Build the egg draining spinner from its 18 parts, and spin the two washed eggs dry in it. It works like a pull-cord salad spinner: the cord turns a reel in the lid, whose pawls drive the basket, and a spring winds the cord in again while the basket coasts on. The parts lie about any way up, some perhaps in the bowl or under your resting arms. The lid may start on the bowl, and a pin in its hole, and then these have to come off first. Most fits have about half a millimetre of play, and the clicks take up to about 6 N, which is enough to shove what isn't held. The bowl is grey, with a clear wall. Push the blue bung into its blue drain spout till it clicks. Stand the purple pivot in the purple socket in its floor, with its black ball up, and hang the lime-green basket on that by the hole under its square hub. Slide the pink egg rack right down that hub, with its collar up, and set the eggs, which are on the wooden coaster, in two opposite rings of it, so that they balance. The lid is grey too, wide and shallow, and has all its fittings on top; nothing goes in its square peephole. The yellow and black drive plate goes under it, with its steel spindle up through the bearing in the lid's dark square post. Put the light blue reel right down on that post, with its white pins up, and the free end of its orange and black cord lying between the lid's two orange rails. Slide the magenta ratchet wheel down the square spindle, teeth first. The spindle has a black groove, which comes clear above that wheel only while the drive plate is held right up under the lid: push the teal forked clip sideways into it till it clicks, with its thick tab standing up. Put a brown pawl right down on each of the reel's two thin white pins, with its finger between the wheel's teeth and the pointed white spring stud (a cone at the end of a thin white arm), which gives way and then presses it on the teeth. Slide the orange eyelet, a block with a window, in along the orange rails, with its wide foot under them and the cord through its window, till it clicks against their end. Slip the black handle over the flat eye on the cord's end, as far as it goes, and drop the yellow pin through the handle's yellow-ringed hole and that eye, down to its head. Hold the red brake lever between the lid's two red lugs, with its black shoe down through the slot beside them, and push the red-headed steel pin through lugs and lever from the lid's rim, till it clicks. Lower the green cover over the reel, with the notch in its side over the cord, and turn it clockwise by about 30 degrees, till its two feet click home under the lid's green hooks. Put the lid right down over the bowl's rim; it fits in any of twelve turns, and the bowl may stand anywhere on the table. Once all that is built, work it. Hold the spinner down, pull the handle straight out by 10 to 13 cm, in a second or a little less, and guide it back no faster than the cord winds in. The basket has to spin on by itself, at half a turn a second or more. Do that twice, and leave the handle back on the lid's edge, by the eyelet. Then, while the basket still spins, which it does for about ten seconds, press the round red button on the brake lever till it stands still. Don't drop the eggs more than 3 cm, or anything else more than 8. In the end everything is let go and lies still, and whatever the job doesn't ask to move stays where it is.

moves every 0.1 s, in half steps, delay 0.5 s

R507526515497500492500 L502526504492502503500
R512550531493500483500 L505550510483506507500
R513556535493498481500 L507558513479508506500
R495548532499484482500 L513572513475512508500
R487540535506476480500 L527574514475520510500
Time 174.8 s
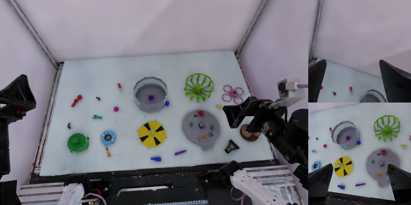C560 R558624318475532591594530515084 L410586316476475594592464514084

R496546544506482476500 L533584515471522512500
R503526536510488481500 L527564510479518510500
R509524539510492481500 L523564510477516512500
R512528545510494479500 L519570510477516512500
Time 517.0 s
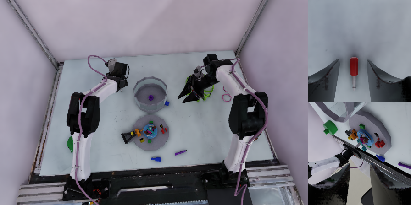C560 R526692365429570496568566467028 L441726412472570565592499540041

L498504494496500502489
L497504492496500502489
L497504492496500502489
L498502494
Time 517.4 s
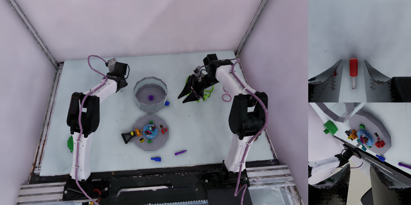C560 R526692365429570496568566467028 L442726412472570566592499540021

L498502494
L498502494
L498502496
L498502496
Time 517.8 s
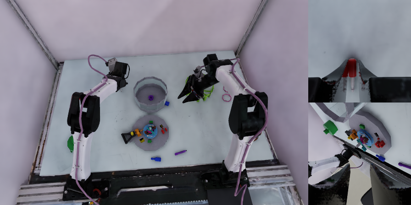C560 R526692365429570496568566467028 L442726412472570566592499540012

L498502496
hold
hold
hold
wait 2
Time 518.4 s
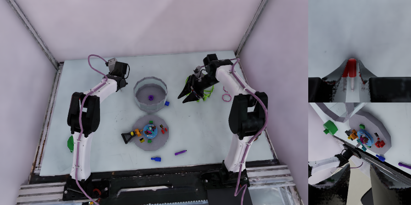C560 R526692365429570496568566467028 L441726412472571565592500540012

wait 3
R525494492507502489500 L500492498
R551490484514504477500 L502480498
R576484474523504466500 L498462496
R595474468529504460500 L494442496
R577476472525500468500 L496440502
R573484472521498468500 L482416497508506497490
R571496472515498465500 L472392494512512497490
R571504470513498467500 L468380493514516495490
R575496468515498465500 L465372489516520495490
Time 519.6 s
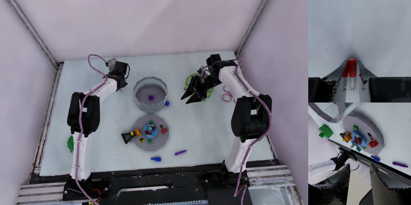C560 R532691363435576501572562468028 L441726411471572563591502540012

R575490470519498465500 L471380486514524495490
R575488468519498465500 L474394474510528495490
R585488465519498461500 L491402467508536495490
R597486464521500458500 L508406456508542495490
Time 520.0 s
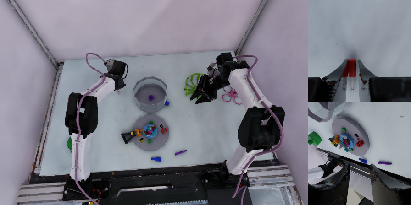C560 R541688360446583511579555474028 L438722407471574560592505539012

R578492472517498463500 L521426468508538495490
R581492470517498461500 L545440466510544495490
R585492471517498459500 L563452463510550495490
R572498474513498465500 L559466469508544495490
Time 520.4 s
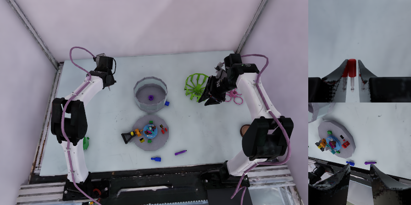C560 R551685357458589519586546477028 L429708403475573564594504533012

R580490474517500463500 L575458472515546493490
R580486476519500461500 L588452475519550491490
R574492480515500465500 L584458475517544491490
R582488483519500461500 L591456471517548491490
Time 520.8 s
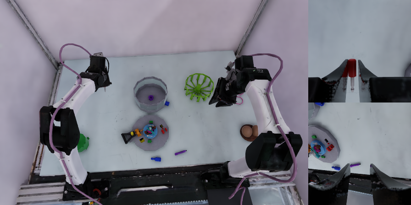C560 R561683353471592528592535480028 L429701396485574566598503518012

R585486487521498460500 L593454471519548489490
R577490488519498463500 L582460473519544489490
R573486492519498465500 L589458467517548489490
R566484497519498467500 L593456467519550489490
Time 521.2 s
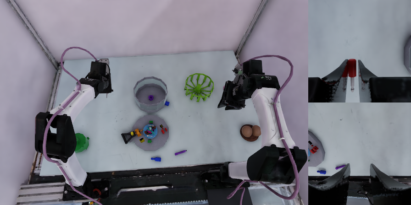C560 R570681348484592535595523481028 L436702387497576564600504501012

R556490501516498471500 L586458473519546489490
R542494505512498477500 L591462465517548489490
R529494510509498483500 L593460463517550487490
R521496514507498487500 L585464469517544487490
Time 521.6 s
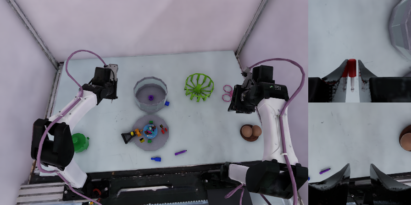C560 R580679344497591542598512482028 L445701379509577563598502482012

R519498512505500490500 L591464461515548487490
R519498512505500490500 L594462457515550487490
R517498511505500490500 L587462463515544487490
R515498509503500492500 L590464455513548487490
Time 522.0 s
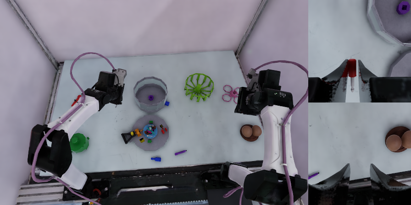C560 R585678342505588547598504482028 L454701372521577560593502464012

R511500507502500494500 L590468451513548487490
R506500504 L582470454511544487490
L587472447509548487490
L589470445509550487490
